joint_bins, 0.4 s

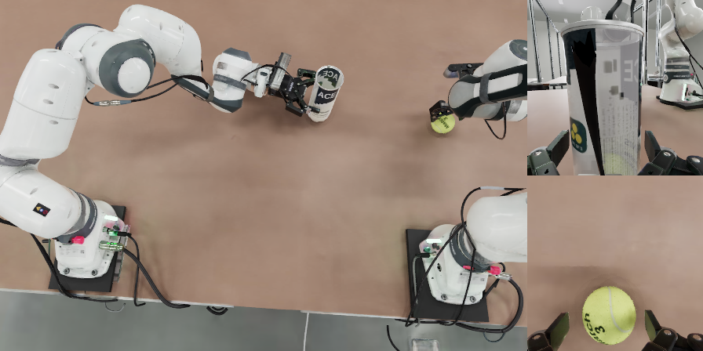R joints -7 3 6 -156 0 161 -10, 404 -533 54, 1 0 -100, 16 -99 0, 84. L joints -26 60 -20 -87 -99 116 153, 421 -137 97, -25 -97 -1, -97 25 0, 85. Camera -160 24 1071, 31 1 -95, 7 -100 1

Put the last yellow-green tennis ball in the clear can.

128 137 127 128 125 136 130 254 128 128 128 128 128 128 128 255
